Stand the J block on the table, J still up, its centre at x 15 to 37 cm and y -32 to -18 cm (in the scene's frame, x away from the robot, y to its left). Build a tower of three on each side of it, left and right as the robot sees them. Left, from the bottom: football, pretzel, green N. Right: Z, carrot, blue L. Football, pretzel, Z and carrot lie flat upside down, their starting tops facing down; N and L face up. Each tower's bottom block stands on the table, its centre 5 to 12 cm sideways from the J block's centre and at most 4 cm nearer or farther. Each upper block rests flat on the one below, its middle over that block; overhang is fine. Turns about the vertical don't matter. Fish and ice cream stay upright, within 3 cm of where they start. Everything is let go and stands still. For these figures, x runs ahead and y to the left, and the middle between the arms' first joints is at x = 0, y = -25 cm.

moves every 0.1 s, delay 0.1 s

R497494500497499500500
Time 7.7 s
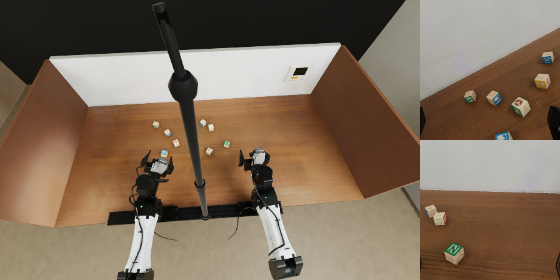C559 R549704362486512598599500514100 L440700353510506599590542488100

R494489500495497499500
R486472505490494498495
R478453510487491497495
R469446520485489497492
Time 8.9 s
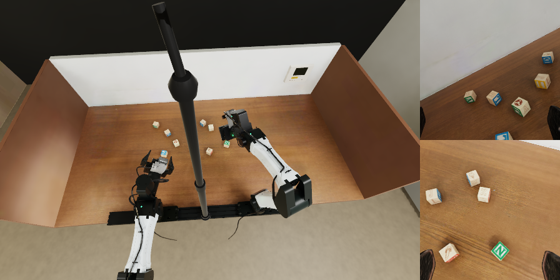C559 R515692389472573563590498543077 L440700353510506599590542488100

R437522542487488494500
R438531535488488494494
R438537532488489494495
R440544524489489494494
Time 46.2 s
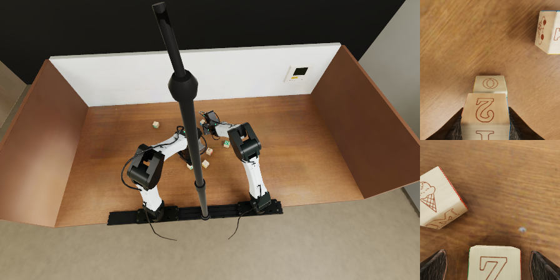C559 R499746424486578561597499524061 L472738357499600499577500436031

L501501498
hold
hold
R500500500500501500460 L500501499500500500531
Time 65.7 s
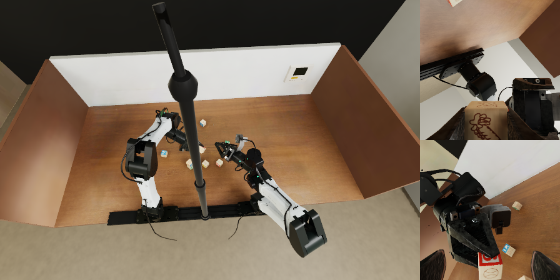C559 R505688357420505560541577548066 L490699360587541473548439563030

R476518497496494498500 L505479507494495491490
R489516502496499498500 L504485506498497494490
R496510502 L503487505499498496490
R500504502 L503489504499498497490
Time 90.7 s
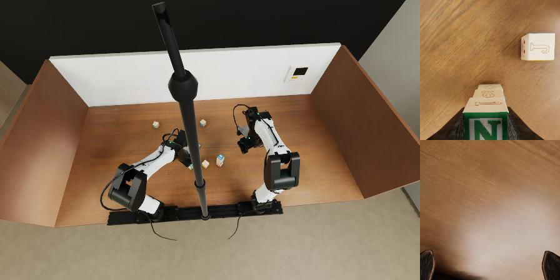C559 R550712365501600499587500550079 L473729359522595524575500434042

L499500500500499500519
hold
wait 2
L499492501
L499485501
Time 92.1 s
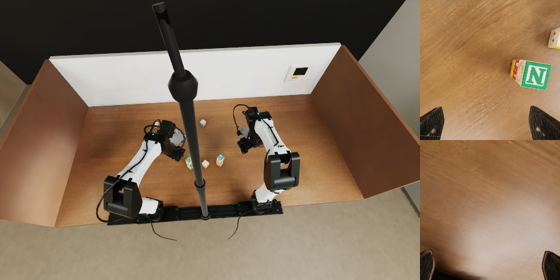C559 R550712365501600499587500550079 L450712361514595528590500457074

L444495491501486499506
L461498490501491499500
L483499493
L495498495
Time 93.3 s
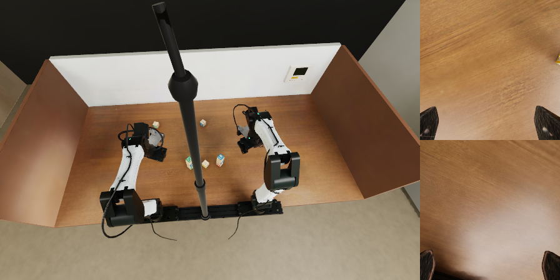C559 R550712365501600499587500550079 L434711358510595531596500471079

hold
hold
hold
hold
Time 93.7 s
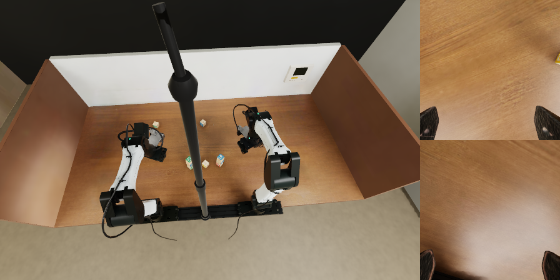C559 R550712365501600499587500550079 L434711358510595531596499471079

hold
hold
hold
hold
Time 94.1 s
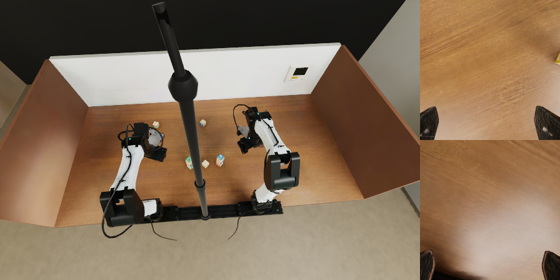C559 R550712365501600499587500550079 L434711358510595531596499471079

hold
hold
hold
hold
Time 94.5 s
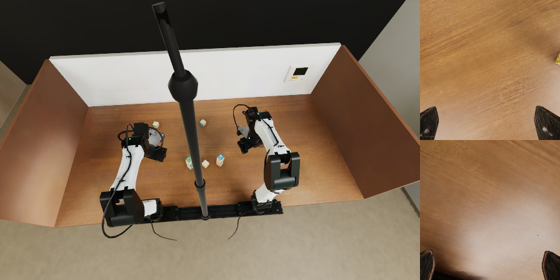C559 R550712365501600499587500550079 L434711358510595531596499471079

done
